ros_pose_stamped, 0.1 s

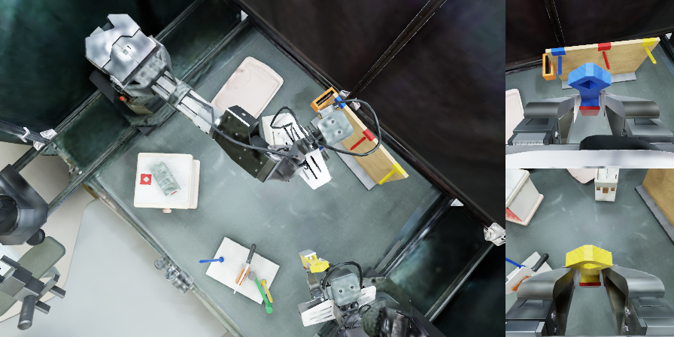R -19 -202 234, 28 62 -73, 88 -48 -7, 22. L 176 -24 272, 65 -19 -74, -27 -96 1, 22. Camera -29 -15 885, 11 10 -99, 69 -72 0
right_pose: {position: {x: -0.0188, y: -0.2016, z: 0.2342}, orientation: {x: -0.807, y: -0.464, z: -0.297, w: 0.213}}
right_gripper: {position: 0.0217}
left_pose: {position: {x: 0.1758, y: -0.0243, z: 0.2716}, orientation: {x: 0.924, y: -0.125, z: 0.359, w: 0.054}}
left_gripper: {position: 0.0217}

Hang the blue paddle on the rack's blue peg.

right_pose: {position: {x: 0.0018, y: -0.2009, z: 0.2246}, orientation: {x: -0.829, y: -0.425, z: -0.309, w: 0.192}}
right_gripper: {position: 0.0000}
left_pose: {position: {x: 0.2030, y: -0.0208, z: 0.2519}, orientation: {x: 0.930, y: -0.101, z: 0.351, w: 0.041}}
left_gripper: {position: 0.0000}
